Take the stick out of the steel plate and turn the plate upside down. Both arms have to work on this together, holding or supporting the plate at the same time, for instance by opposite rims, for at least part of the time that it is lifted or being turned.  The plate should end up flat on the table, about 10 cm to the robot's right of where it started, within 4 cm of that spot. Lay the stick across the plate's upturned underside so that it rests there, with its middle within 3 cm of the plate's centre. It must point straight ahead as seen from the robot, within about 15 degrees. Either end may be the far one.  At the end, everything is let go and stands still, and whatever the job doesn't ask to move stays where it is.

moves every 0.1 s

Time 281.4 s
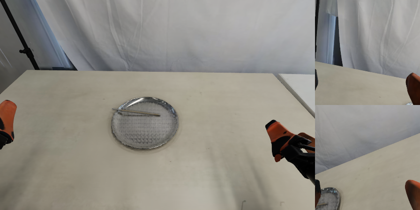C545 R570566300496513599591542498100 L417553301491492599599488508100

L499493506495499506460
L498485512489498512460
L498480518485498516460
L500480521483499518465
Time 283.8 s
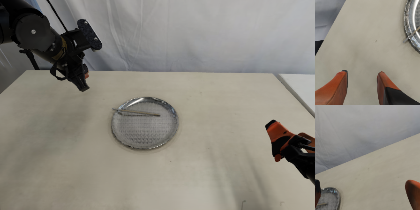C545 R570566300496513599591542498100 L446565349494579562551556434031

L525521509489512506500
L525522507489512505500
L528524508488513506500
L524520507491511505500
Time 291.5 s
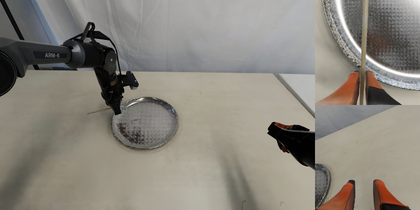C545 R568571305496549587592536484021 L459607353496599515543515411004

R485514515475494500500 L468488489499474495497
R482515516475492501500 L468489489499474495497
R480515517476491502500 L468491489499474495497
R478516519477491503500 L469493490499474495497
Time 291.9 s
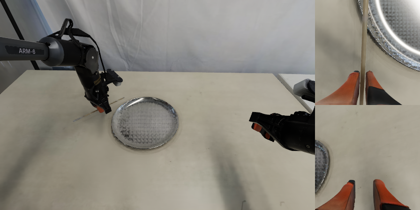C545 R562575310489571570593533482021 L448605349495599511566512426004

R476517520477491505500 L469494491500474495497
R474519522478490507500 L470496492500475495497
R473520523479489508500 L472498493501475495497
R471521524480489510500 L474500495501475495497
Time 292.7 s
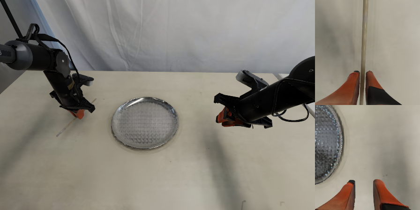C545 R547587323465588533590541485021 L430608343496600506593506463004

R480517519490493510500 L490500500502483497497
R479519521491493512500 L491502500502483496497
R477520523491493514500 L492504500502482497497
R478520522492493513500 L494504501502483497497
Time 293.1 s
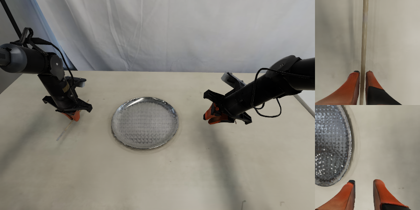C545 R540594331453586521585550486021 L426610342497600505598504480004

R480519521493494513500 L495506501501484497497
R483518519495496512500 L497508502501487497497
R485516517496497512500 L499510501501489497497
R487513514497497510500 L500510501500490498497
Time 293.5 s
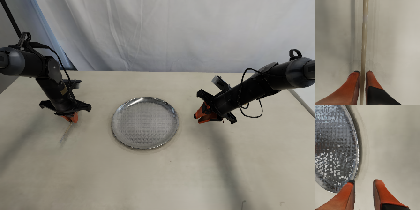C545 R534602338441580512578561486021 L424613342497600505600503495004

R489510512498497509500 L500508501500491498497
R492508509498497507500 L501505502500493498497
R495504505499498505500 L501506502501495498497
R497501502499499503500 L502507502501497498497
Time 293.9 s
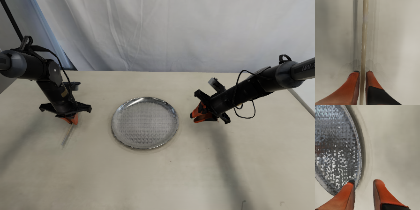C545 R532604341436576510575565486021 L423615342498600505600502500004

R498500500 L502508502
L503509502
L503509502
L503507502
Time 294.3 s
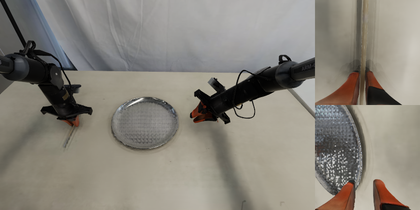C545 R532604341436576510575565486021 L423618342498600505600502501004

L503503502
L503501502
L503500502
L502500502
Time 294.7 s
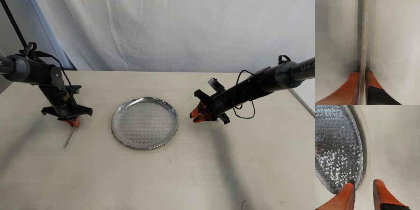C545 R532604341435575509574566486021 L423619342498600505600502501004

L503500501
L502500501
hold
hold
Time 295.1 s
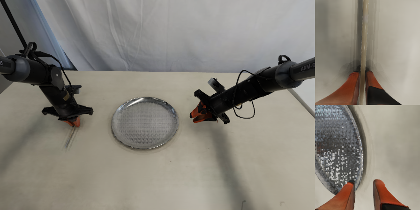C545 R531604341435575509574566486021 L424619342499600505600501502004

hold
hold
L500500500500500500517
L500500500500500500517
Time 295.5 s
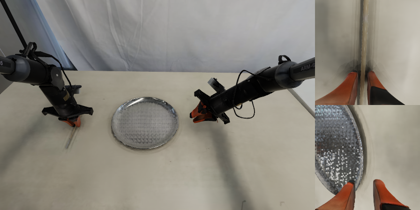C545 R531604341435575509574566486021 L424619342499600505600501502014

L500500500500500500512
hold
hold
hold
L503488500500500495500
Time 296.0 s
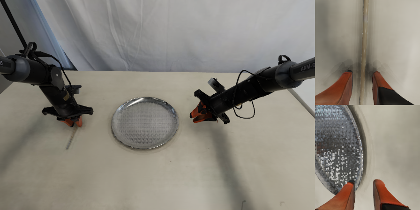C545 R531604341435575509574566486021 L424619342500600505600500502020

L506477500499499490500
L510472501499500484500
L513470502500501480500
L518473502501501478500
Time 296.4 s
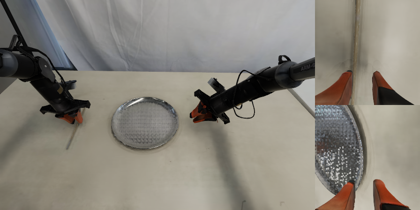C545 R531604341435575509574566486021 L426614343516599504598484506020

L521475502501501477500
L525477502501502477500
L528477503501502476500
L530481502501502477500
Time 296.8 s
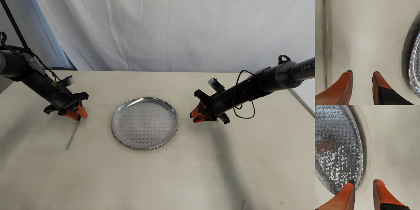C545 R531604341435575509574566486021 L434608343540591505591460507020

L529485502500502479500
L525489501500502484500
L521492500500502487500
L518493500500502489500
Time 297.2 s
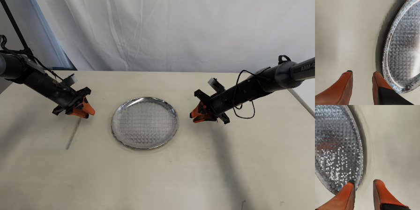C545 R531604341435575509574566486021 L441605344555583506583445508020

L516495499500502491500
L514496498499502492500
L513496497499503492500
L513496496499503492500
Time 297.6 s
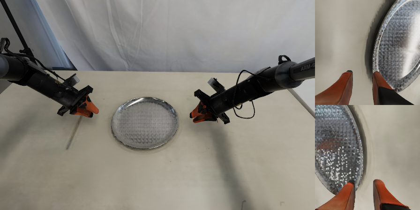C545 R531604341435575509574566486021 L444605345561579506579439509020

L513496496500503493500
L511496496500502494500
L508497496499503496500
L506498495499503497500
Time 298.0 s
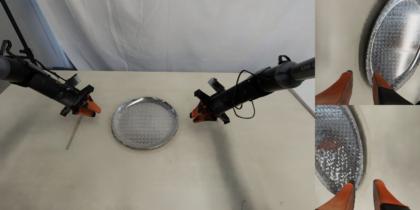C545 R531604341435575509574566486021 L446605345564577507576436509020

L505497495499503498500
L504497496500503498500
L504497496500503498500
L504497497500503498500
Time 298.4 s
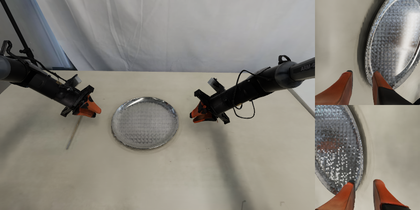C545 R531604341435575509574566486021 L446604345565576506576435508020

L503498498
L501499499
hold
hold
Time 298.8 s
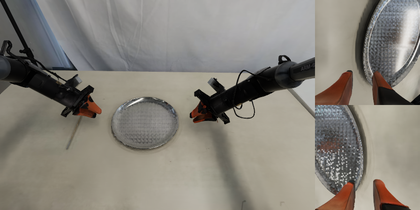C545 R531604341435575509574566486021 L447604344566575504575434507020

hold
R490511503 L509510501
R481520505 L516519501
R482520506 L515519501
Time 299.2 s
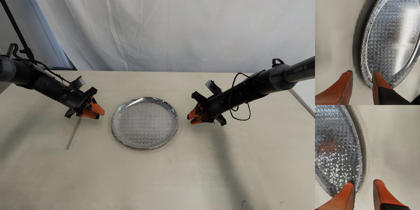C545 R530607341434575509574566485021 L449606344566575504574433507020

R481519505 L514520500
R483517506 L512519501
R485517506 L512518502
R487515505 L510517501
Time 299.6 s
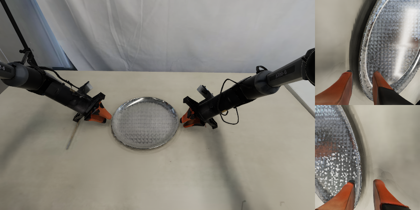C545 R524614342434575509574566485021 L455612344567574503574433506020

R490510504 L506512501
R491508504 L505511501
R492507503 L504510501
R493507503 L505510500
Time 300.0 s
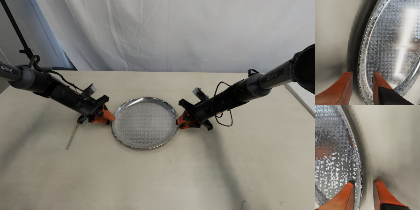C545 R520617343434575509574566486021 L457614344567574504574433506020

R494506503 L504509500
R494505503501500499494 L504509500500499502495
R493504503501500499494 L504508500500499502495
R495503502 L502507500
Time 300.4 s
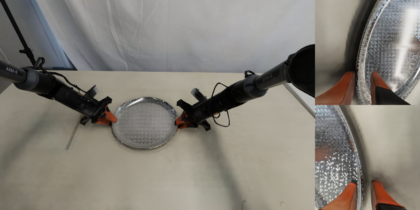C545 R519618343434575509573566485016 L459616344566575504574434506016

R497503501 L500505500
R498503501 L499504500
R499503500 L499504500
R499503501501500499494 L499504500500499501494
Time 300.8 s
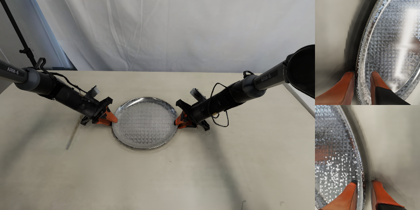C545 R519618344434575509573566485014 L459616344566575504575434507014

R499503501501500499494 L499504500500499501494
R499503500500500499488 L500504500500499501488
R500504500500500499490 L501502499500499501491
R500504499499501499493 L501502499500500500494
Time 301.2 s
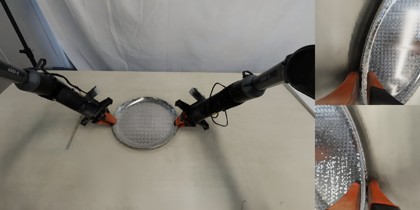C545 R518618344434575510574567489008 L459617345566575504575434507007

R501503499498502499493 L501502499500500500494
R501503499498502499493 L501501499500500500494
R500503499
R500503499
R500502498
R500502498
R500502498
R500502498
R500502498
R500502498
R500502498
R500502499
R499497502501501500493 L500497502502500500494
R499491505504500499493 L499493505504500499494
R498484509507500498493 L499488508507500499494
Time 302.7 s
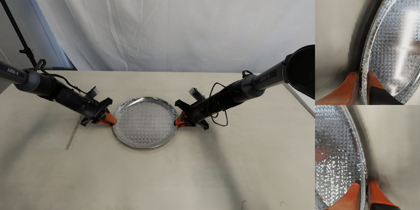C545 R518618344435575510574566489008 L459617345566575506574434507007

R498478512510500498493 L499482511510500498494
R497471515513500498493 L498476515513501498494
R497464518515499499493 L498469517515502497494
R496459519517499499493 L498464519517502497494
